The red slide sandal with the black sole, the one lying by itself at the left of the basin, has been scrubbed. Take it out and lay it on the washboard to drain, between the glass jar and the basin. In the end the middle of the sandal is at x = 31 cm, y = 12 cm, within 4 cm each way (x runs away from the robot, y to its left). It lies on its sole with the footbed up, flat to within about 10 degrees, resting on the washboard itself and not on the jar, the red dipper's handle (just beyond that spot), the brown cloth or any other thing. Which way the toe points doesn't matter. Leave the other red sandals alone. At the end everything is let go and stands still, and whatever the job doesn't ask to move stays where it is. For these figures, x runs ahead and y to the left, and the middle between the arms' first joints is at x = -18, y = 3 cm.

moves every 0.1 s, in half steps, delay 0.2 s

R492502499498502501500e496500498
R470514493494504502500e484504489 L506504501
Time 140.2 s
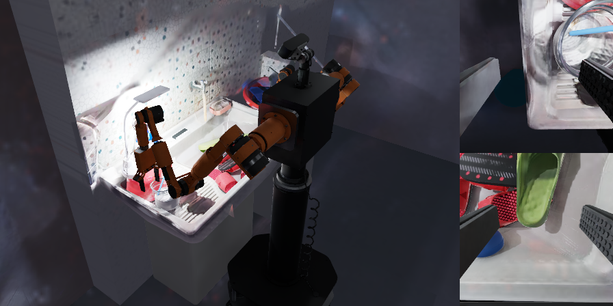C535 R549786724477596515559502581073e610769703 L418771575502600499561500579073e452749546

R440526490488508504500e467504479 L506504501
R414538481482510506500e453506470
R394548471476512505500e440504462
R381558461475516503500e431500457
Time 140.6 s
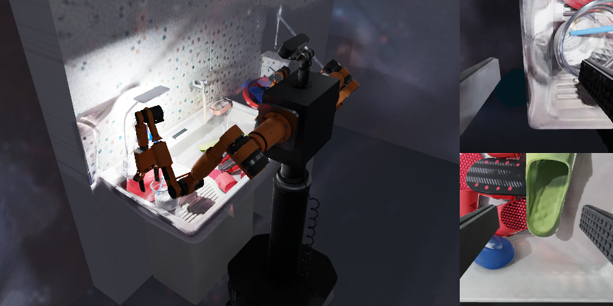C535 R537790723475596508564510576073e604769700 L418771575502600499561500579073e452749546

R376566450478516501500e428498449
R375574436480512500500e427494445
R381578424480510497500e428490444
R393576415484508495500e431486444
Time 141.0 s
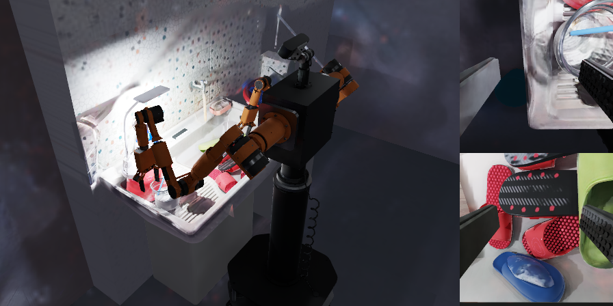C535 R510805713473596495573524565073e590768690 L418771575502600499561500579073e452749546

R406570410488506494500e438484446
R421564409492504493500e446482450
R441552420495502494500e456484458
R459538438496500495500e469488468
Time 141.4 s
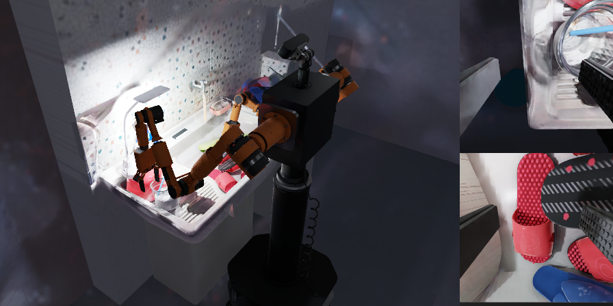C535 R488822694478597487578526557073e576765679 L418771575502600499561500579073e452749546

R479522461e481492481
R494508482e494498492
R500504493
R502502496
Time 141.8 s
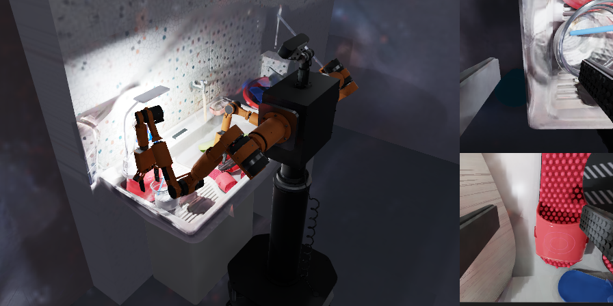C535 R484826687479597486579525556073e572763675 L418771575502600499561500579073e452749546

R502500496
R502502496
R502502496
R502500496
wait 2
R498512497499500498461
R495524496497500500461
R495526496498500501472
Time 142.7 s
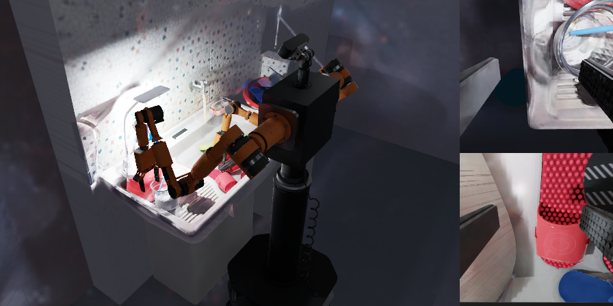C535 R484827687480597485579525556062e572763675 L418771575502600499561500579073e452749546

R496526495500500500492
R496526495
R496526495
R496518495
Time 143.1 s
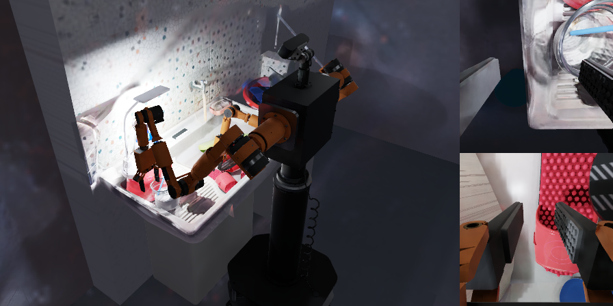C535 R482832687479597485579525556032e572764675 L418771575502600499561500579073e452749546

R498516494e503500510
R498518494e504502512
R498518497
R498516497
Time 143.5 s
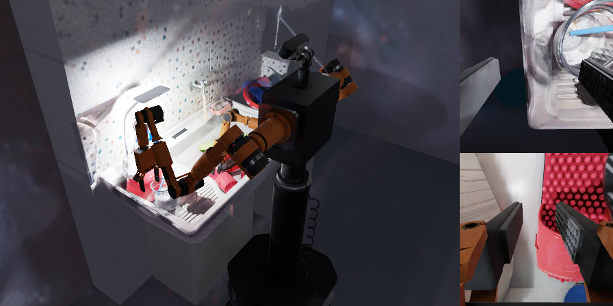C535 R482837684480597485578525557032e572764675 L418771575502600499561500579073e452749546

R499514496
R499512496
R499512496
R498510497
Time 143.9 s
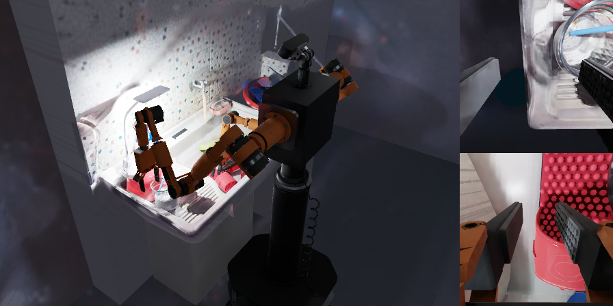C535 R482840685480597485579525556032e572764675 L418771575502600499561500579073e452749546

R498508497
R500508497
R500508497
R499506498
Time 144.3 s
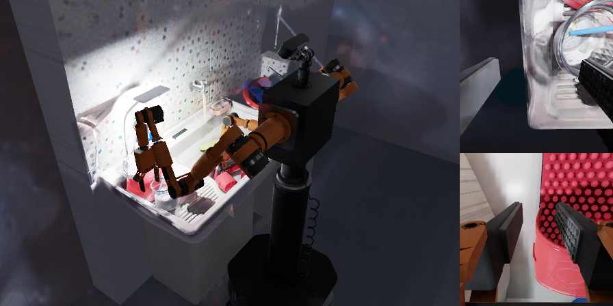C535 R481842684479597485579525556032e572764675 L418771575502600499561500579073e452749546

R499506498e501500512
R500504497e501500512
R500502497
R502502499
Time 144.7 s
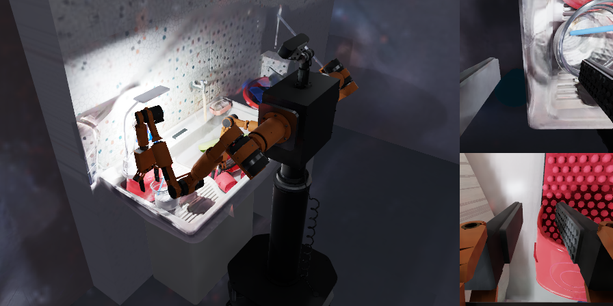C535 R481844683480597485578525557032e573764675 L418771575502600499561500579073e452749546

R500504497
R500504497
R500504497
R500504497
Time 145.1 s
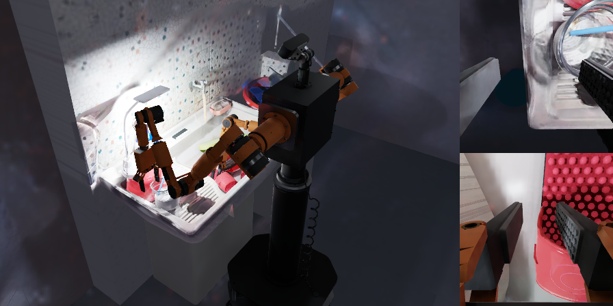C535 R481844683479597485578525557032e573764676 L418771575502600499561500579073e452749546

R500504497
R500504497
hold
R500502497500500500468
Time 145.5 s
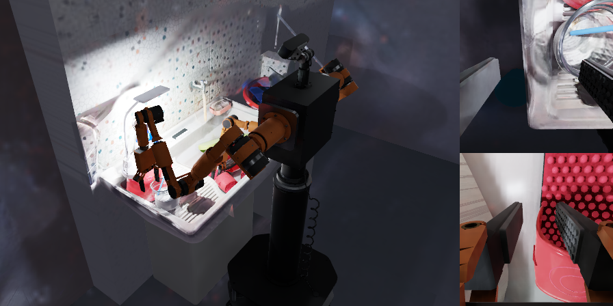C535 R481845683479597485578525557032e573764675 L418771575502600499561500579073e452749546

R500504497500500500468
R500504497500500500481
R500502497500500500495e503500510
R502500499500500500495e503500510
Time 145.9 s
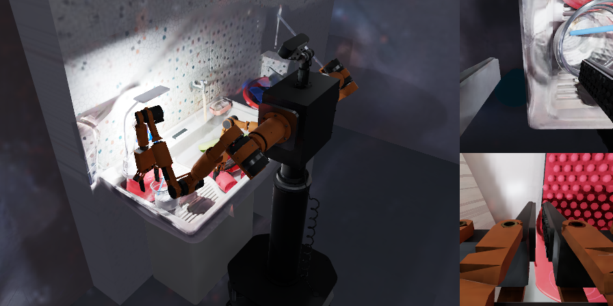C535 R481845682479597485578526556006e573764676 L418771575502600499561500579073e452749546

R501500502500498500495
hold
hold
hold
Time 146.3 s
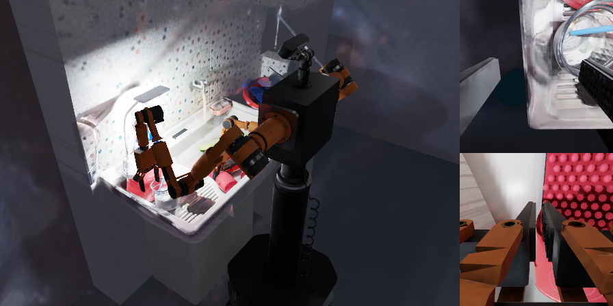C535 R481845682479597485578526557006e573764676 L418771575502600499561500579073e452749546

hold
R494498489
R486496481
R483496477
R482494476
R489496481
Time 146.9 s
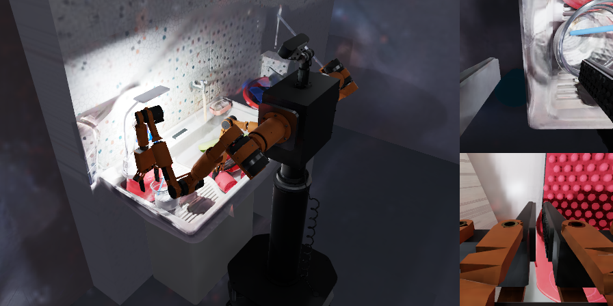C535 R479845680480597486578525557006e572764675 L418771575502600499561500579073e452749546

R489486486
R487474482
R489448486
R494426495
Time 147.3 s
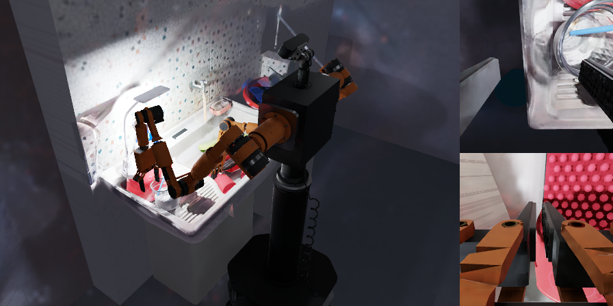C535 R477843675480597485578525557005e570762674 L418771575502600499561500579073e452749546

R495408494e489490516
R496398491e483486517
R492396486502494499496
R489396478500488500496
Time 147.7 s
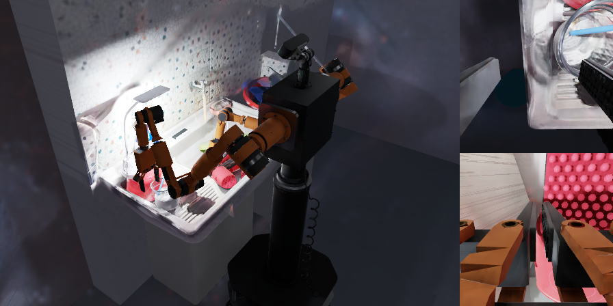C535 R476821673481597485578524558005e565759675 L418771575502600499561500579073e452749546

R482404469500484500496
R477412462501480502496
R473426460501480502496e457458509
R473442460500482500496e459456508
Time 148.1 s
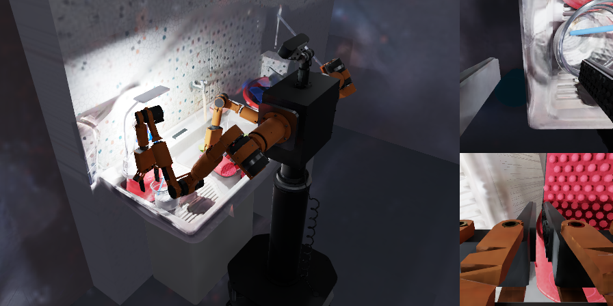C535 R472801666482597483570525567005e557752676 L418771575502600499561500579073e452749546

R485468479500490500496
R496490495
hold
hold
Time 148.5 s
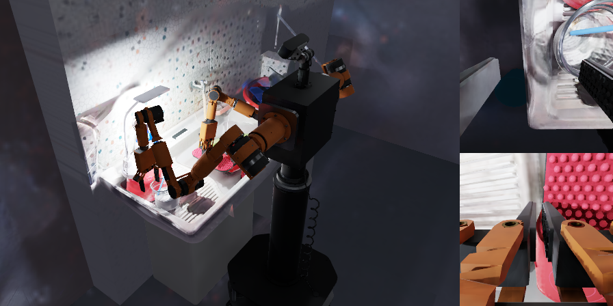C535 R469795661483597482565525572005e553747676 L418771575502600499561500579073e452749546

hold
hold
hold
R487502492498502501496e495496494
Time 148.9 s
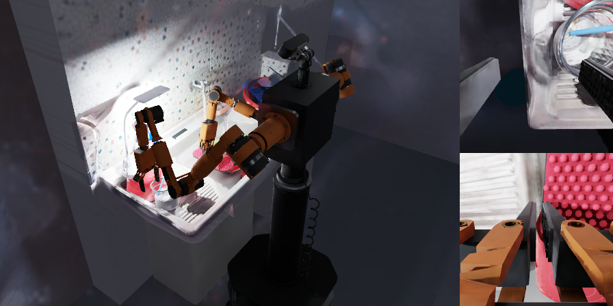C535 R469796661484597482565525572005e551746674 L418771575502600499561500579073e452749546

R459504471492502503496e484486475
R433510443488502507496e472472451
R425518419488502507496e468466439
R435520402488498504496e468462437
R451520404490494503496e474466445
